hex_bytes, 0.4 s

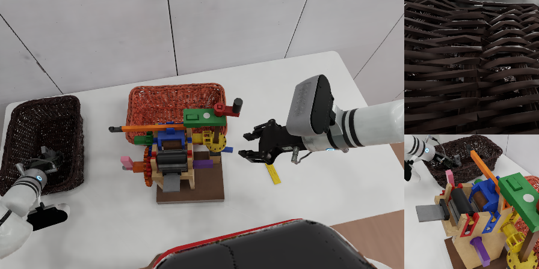R 98 523 239, -64 74 21, 31 0 95, 35. L -447 753 302, -23 69 69, -95 -1 -31, 45. Camera 792, 0 89 45, 100 0 0

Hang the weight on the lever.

80080080080080080063F8027FD83280A7FB812FFF
